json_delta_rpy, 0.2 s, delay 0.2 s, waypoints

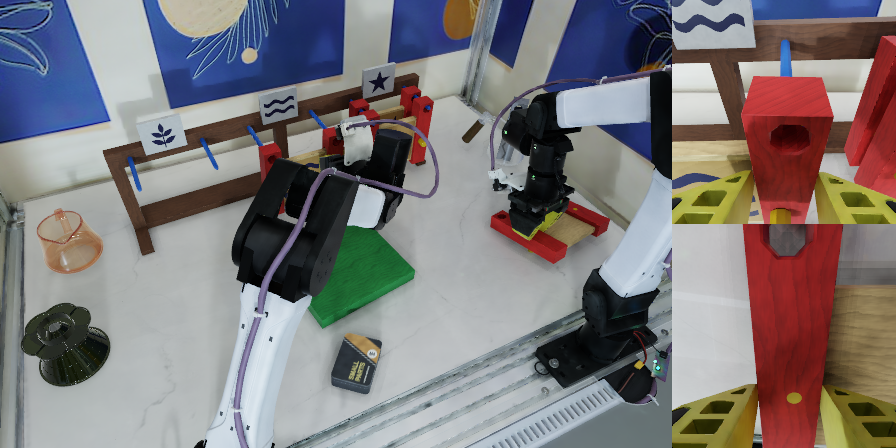R 220 -349 50, -19 -3 -98, 16 -99 0, 33. L 470 -48 143, 97 3 -25, 2 -100 -4, 33. Camera -200 257 693, 65 -29 -70, -41 -91 0

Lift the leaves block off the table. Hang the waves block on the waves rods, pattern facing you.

{"right": {"position": {"x": 0.0, "y": -0.5, "z": 0.0}, "rotation": {"roll": 0.1, "pitch": 0.3, "yaw": 0.2}, "grip": 0.00}, "left": {"position": {"x": 12.8, "y": 1.2, "z": 0.5}, "rotation": {"roll": -0.2, "pitch": 0.2, "yaw": 0.0}, "grip": 0.00}}
